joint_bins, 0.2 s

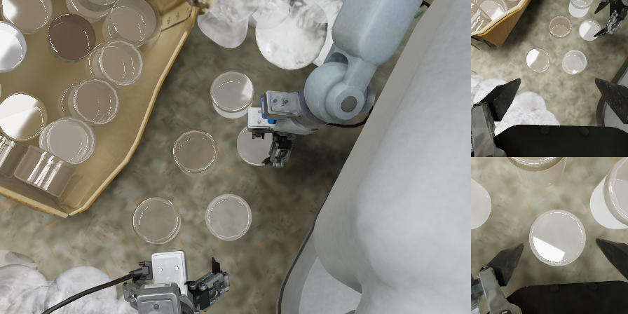R joints -30 49 -78 103 79 -12 49, 217 -80 40, 30 17 -94, 52 -86 0, 101. L joints 124 -37 -54 -137 -13 38 37, 213 216 287, 28 -41 -87, -82 -58 0, 101. Camera 130 189 1067, 11 -20 -97, -87 -49 0

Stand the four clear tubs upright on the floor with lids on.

126 128 131 128 127 127 128 255 128 128 128 128 128 128 128 255
